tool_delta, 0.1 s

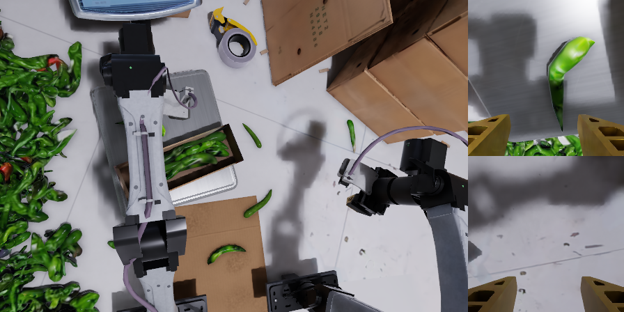R 474 624 -5, -1 100 -1, 50 1 87, 45. L -39 674 179, -2 100 5, 3 5 -100, 50. Camera 851, 25 96 11, 97 -25 0

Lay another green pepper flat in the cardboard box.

R500500500500500500501 L500504523495500500499
